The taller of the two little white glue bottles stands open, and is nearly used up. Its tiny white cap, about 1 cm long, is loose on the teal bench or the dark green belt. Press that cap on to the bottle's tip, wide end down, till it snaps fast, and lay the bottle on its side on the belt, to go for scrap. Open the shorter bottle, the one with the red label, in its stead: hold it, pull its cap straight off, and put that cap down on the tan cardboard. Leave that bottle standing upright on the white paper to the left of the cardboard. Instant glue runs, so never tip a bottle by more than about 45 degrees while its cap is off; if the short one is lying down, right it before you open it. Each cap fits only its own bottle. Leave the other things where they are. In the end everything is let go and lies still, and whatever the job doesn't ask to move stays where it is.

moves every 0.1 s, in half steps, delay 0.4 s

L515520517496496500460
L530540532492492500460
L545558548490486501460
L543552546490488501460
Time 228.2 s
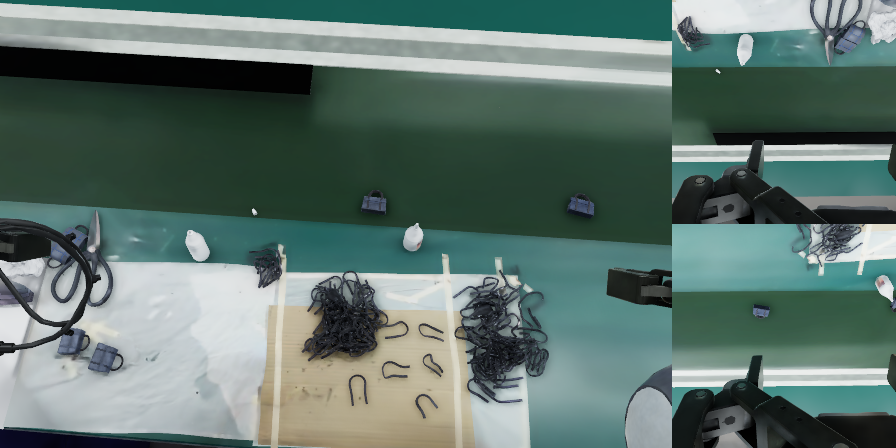C565 R589658310504588547400500507088e563613162 L409657322502587549400497508088e412615172

L547556551490488499469
L551556555490488497478
L555556559490486497493
L549542549490488497500
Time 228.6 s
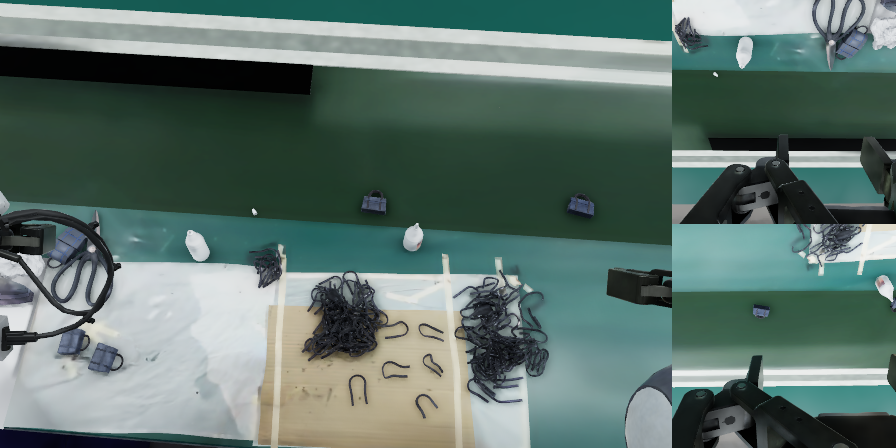C565 R589658310504588547400500507088e563613162 L411662325499589546400496505051e412611175

L549542553490488497500
L551542557490486495500
L556548563490484495500
L547540553492488494500
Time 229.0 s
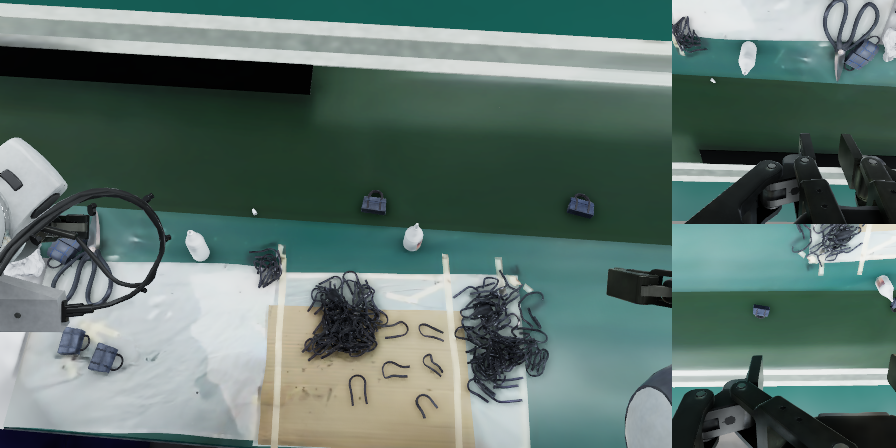C565 R589658310504588547400500507088e563613162 L418673332496591541400496499024e415601187

L547544557490488497500
L547546559490486495500
L552552565488484495500
L541542556492486496500
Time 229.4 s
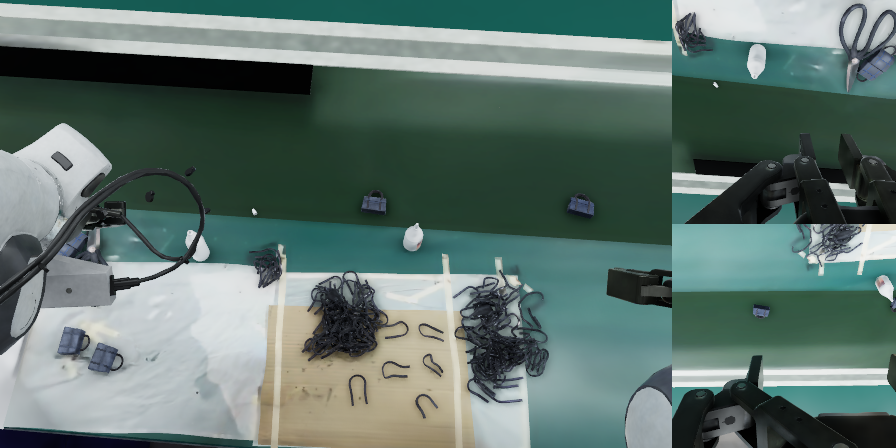C565 R589658310504588547400500507088e563613162 L423679337495593537400497494024e417595197

L541546560490486497500
L544550562490484497500
L548554567490484497500
L539542558492486496500
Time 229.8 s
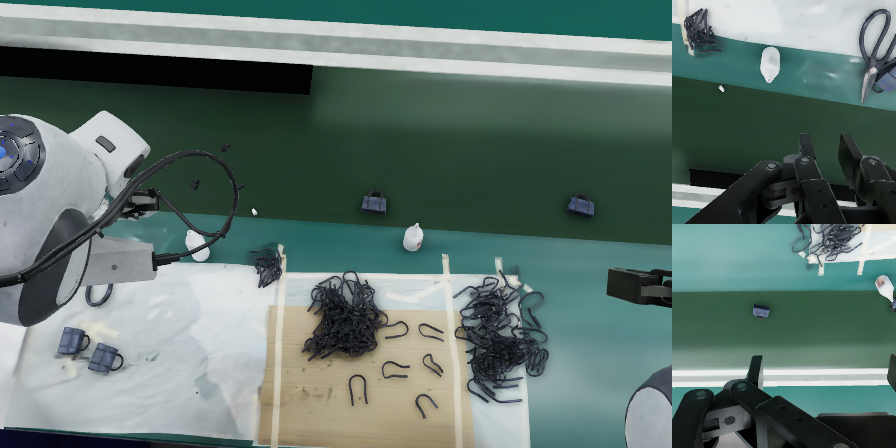C565 R589658310504588547400500507088e563613162 L431688344494595531401497488024e419589213

L540546562492488498500
L538550564492486498500
L542554568492486498500
L533544558494488500500
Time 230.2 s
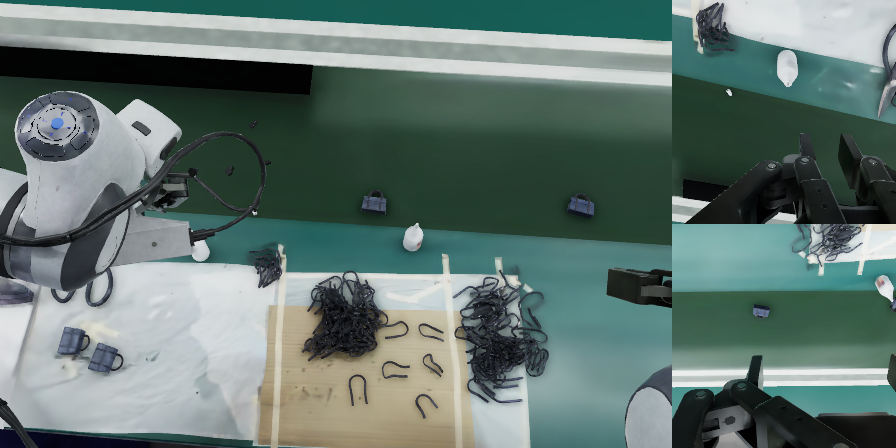C565 R589658310504588547400500507088e563613162 L436695350494597525402499482024e421587225

L536548562494488498500
L538552564492486498500
L544558568492486498500
L535546558494488500500
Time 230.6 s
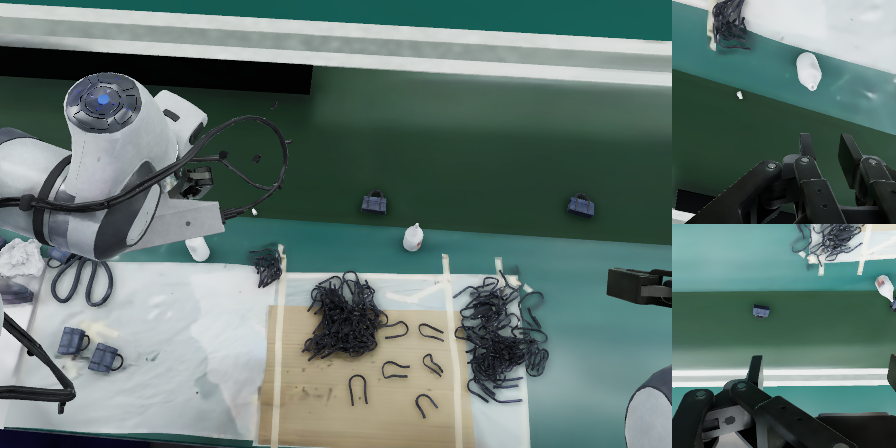C565 R589658310504588547400500507088e563613162 L442703356494598520403499476024e422587240

L537552558492488498500
L539554558490488499500
L546560562490486499500
L539546550492490500500
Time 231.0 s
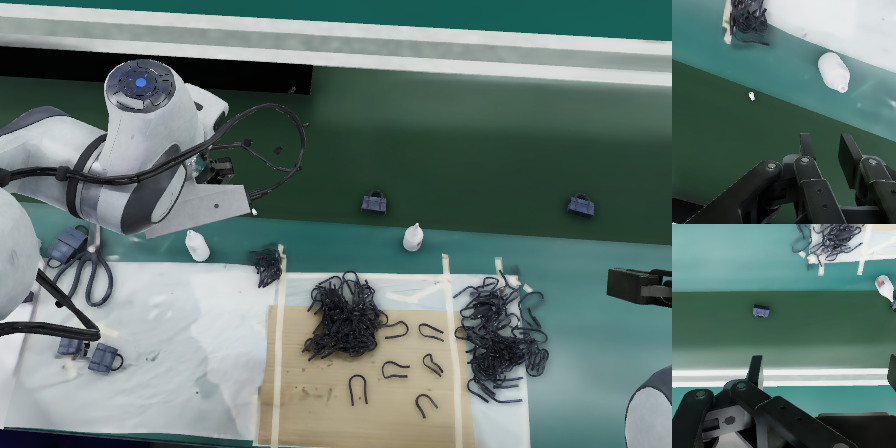C565 R589658310504588547400500507088e563613162 L448712363495599515405500469024e422590255

L541554550492488498500
L537560548490488499500
L535564548490486499500
L529554544492488500500
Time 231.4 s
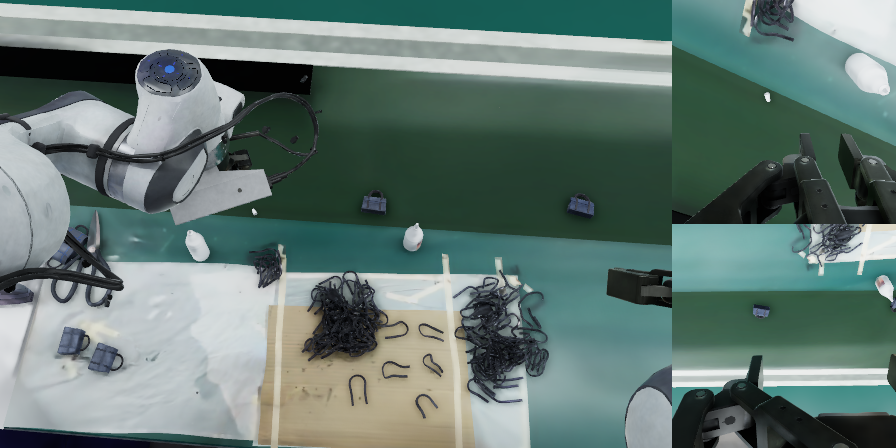C565 R589658310504588547400500507088e563613162 L454721370497599510407501464024e422595268

L520554537492490500500
L512548527494492502500
L505542522494492502500
L503536516496492502500
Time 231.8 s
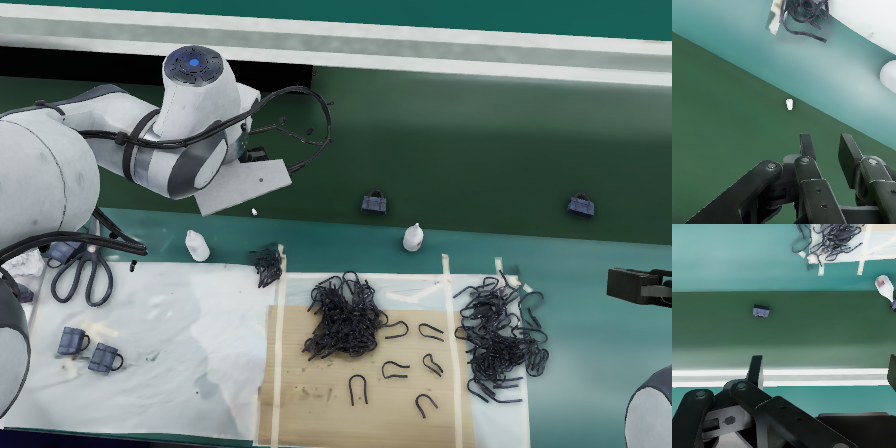C565 R589658310504588547400500507088e563613162 L459730375499600505409502459024e423601278

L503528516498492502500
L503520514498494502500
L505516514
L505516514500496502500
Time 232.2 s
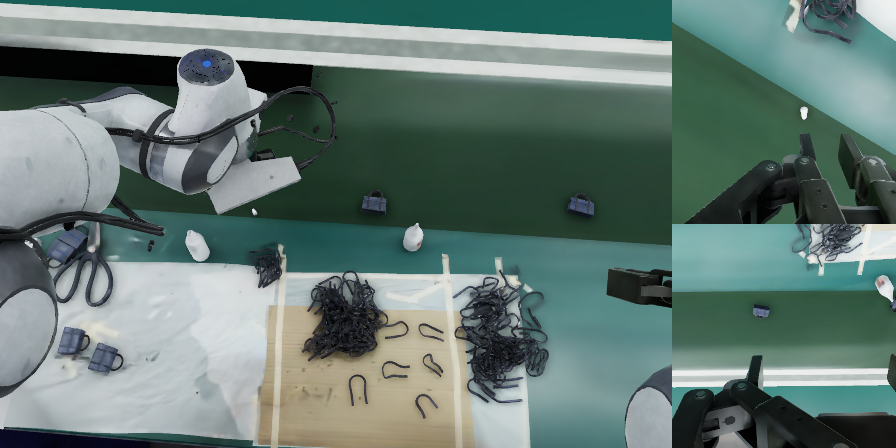C565 R589658310504588547400500507088e563613162 L461738377500600502411501455024e424606285

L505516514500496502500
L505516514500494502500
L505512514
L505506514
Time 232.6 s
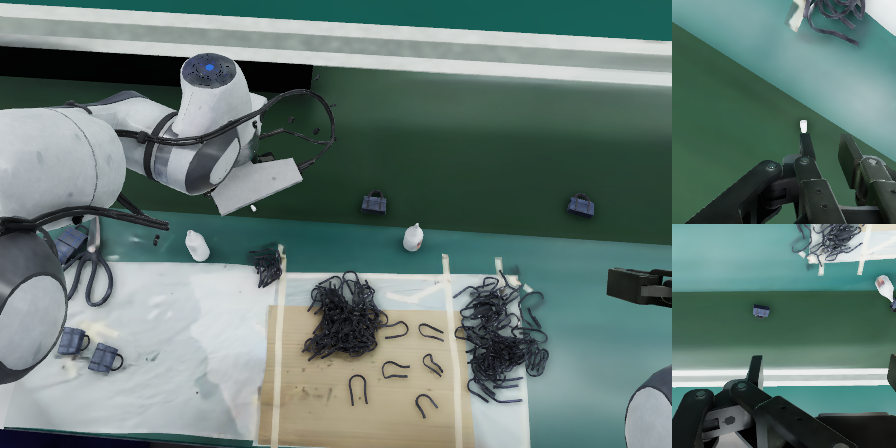C565 R589658310504588547400500507088e563613162 L461741377501600500411501454024e424608288

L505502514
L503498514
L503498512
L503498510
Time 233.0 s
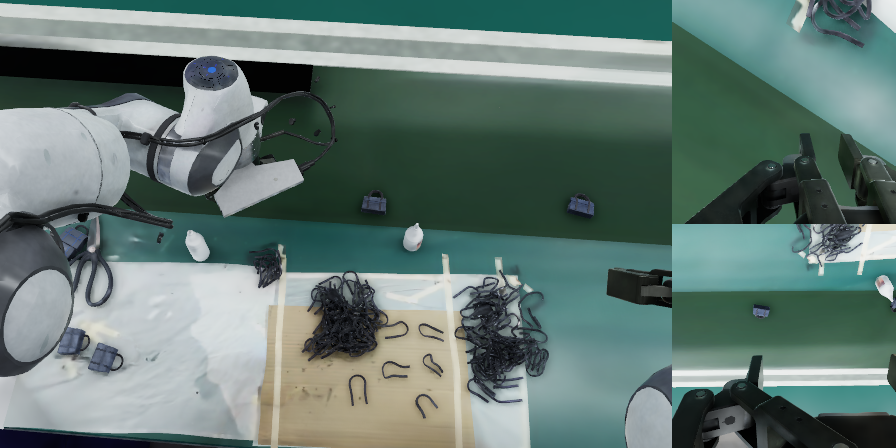C565 R589658310504588547400500507088e563613162 L461743377501600499412500452024e424609289

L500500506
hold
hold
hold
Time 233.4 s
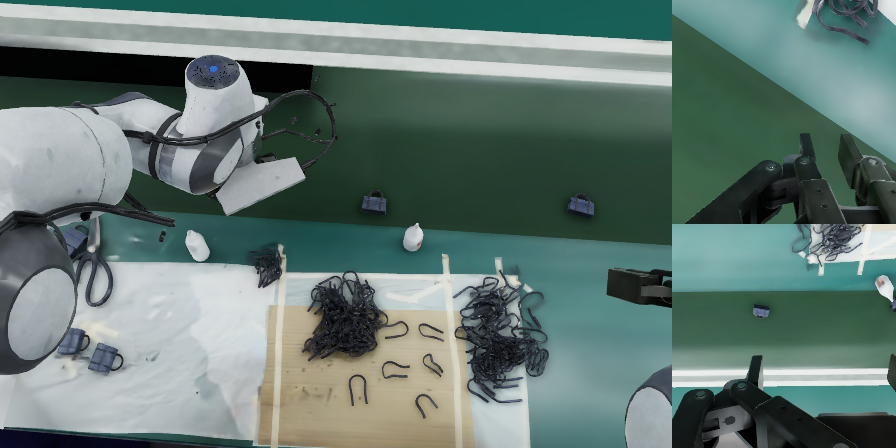C565 R589658310504588547400500507088e563613162 L462743379501600500413500451024e425610290

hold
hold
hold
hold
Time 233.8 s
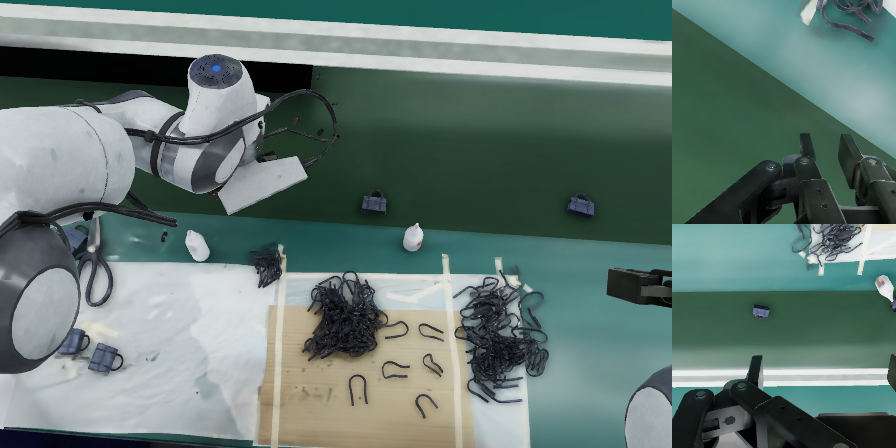C565 R589658310504588547400500507088e563613162 L461743379500600500413500451024e425610290

L497502512500486500500
L493506526500472500500
L490512539498462500500
L491516545498456498500
L495518544498458498500
L500518538496462496500
L504514530496466496500
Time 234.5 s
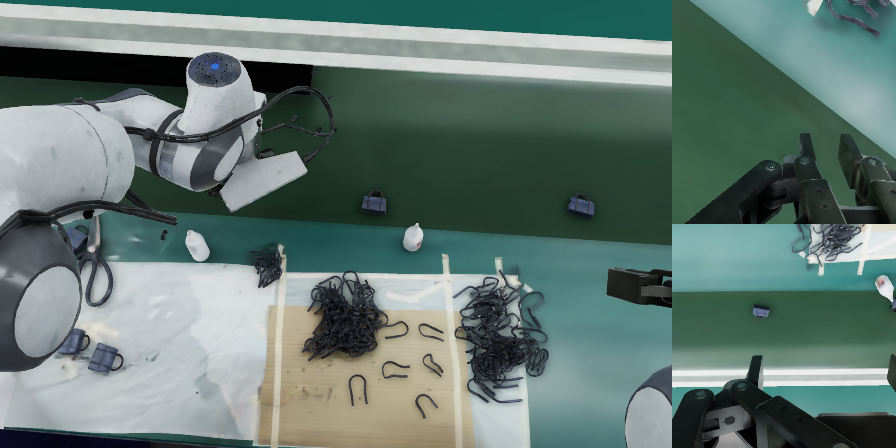C565 R589658310504588547400500507088e563613162 L460744382499600501418500442024e425611291

L509508518496476494500
L509504514496480494500
L509502512496480494500
L507502512496480494500
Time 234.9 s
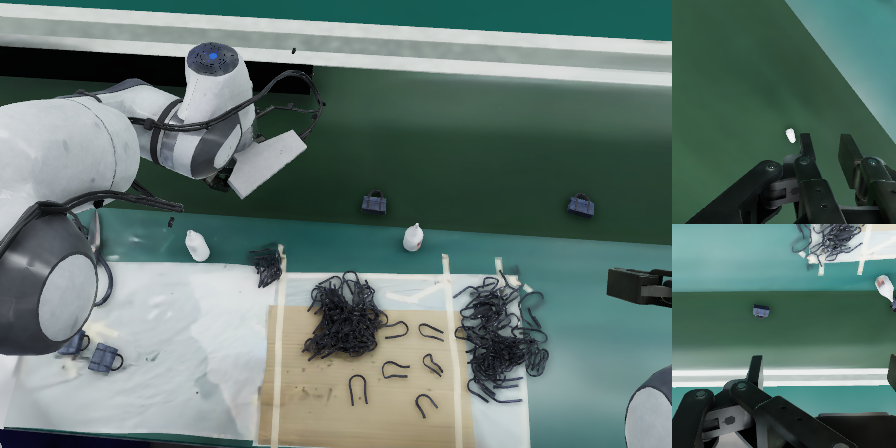C565 R589658310504588547400500507088e563613162 L457746388498600501431499428024e426615294

L507504514496478494500
L507506514496478494500
L509506510496484494500
L510504503496490494500
